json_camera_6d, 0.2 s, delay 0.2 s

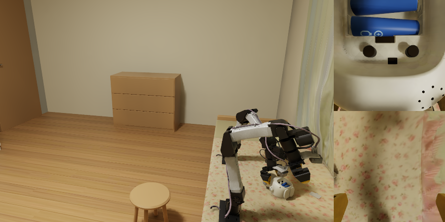R 600 283 1064, 47 87 15, -24 29 -92, 94. L 652 420 1455, 17 98 2, -89 16 -43, 94. Camera 900, 0 -95 -30
{"right": {"position": [0.600, 0.283, 1.064], "rotation": [0.849, -0.397, -0.350, -0.244, 0.294, -0.924], "gripper": 0.094}, "left": {"position": [0.652, 0.420, 1.455], "rotation": [0.430, -0.059, -0.901, -0.886, 0.164, -0.434], "gripper": 0.094}}

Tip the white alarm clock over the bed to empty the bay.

{"right": {"position": [0.600, 0.283, 1.064], "rotation": [0.848, -0.397, -0.350, -0.244, 0.294, -0.924], "gripper": 0.094}, "left": {"position": [0.652, 0.421, 1.455], "rotation": [0.430, -0.056, -0.901, -0.887, 0.161, -0.434], "gripper": 0.056}}
